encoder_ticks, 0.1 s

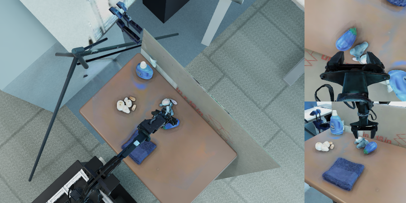R joints 2 26 -4 2 50 -23, 427 10 71, 29 0 -96, -37 92 -11, 50. Camera 290 -56 1185, 12 13 -98, 72 -69 0
2067,2344,2003,2071,2621,1782,50

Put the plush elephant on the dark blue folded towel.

2068,2351,1995,2070,2630,1785,50
